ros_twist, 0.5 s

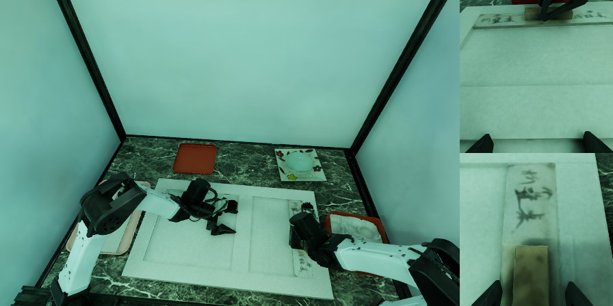R 279 -260 36, 64 -2 -77, -3 -100 0, 56. L 307 -20 23, -3 -89 -45, -100 4 0, 79. Camera -111 -31 817, 69 5 -72, 8 -100 1

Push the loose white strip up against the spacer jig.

right_twist: {linear: {x: 0.000, y: 0.000, z: 0.000}, angular: {x: 0.00, y: 0.00, z: 0.00}}
right_gripper: {position: 0.056}
left_twist: {linear: {x: -0.002, y: -0.108, z: 0.000}, angular: {x: 0.00, y: 0.00, z: 0.02}}
left_gripper: {position: 0.080}
